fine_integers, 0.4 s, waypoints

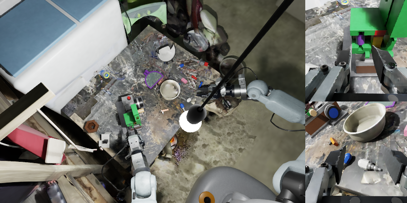R 479 -462 96, 83 38 -41, 20 -88 -42, 49. L 672 -79 149, 66 -56 -50, -66 -75 -4, 27. Camera 483 17 1099, 17 -28 -94, -85 -53 0
47883,-46234,9555,-22944,590,-13358,4879,67230,-7914,14894,23020,-9048,13489,2720

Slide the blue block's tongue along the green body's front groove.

43532,-55243,6281,-25006,330,-16561,4934,67223,-7915,14899,23028,-9043,13495,2767
